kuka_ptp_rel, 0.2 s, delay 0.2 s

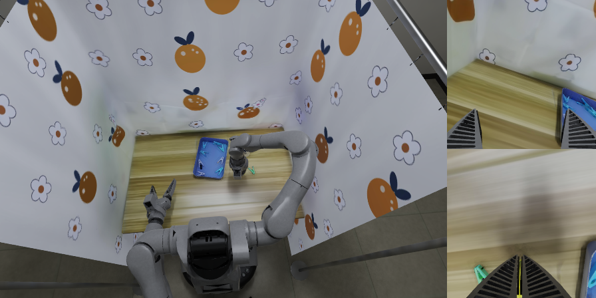R joints 48 -36 -141 -114 -1 12 56, 413 -168 52, 0 -10 -99, 16 98 -10, 3. L joints 142 -16 -10 -167 -17 32 -12, 345 253 153, 92 -3 -40, 11 -95 31, 119. Camera -146 -44 1385, 48 -3 -88, -8 -100 -1

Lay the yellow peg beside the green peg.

R: PTP_REL {A1 -0.27, A2 -0.46, A3 -0.95, A4 0.01, A5 -2.35, A6 1.66, A7 -1.20}
R: GRIP(0.0)
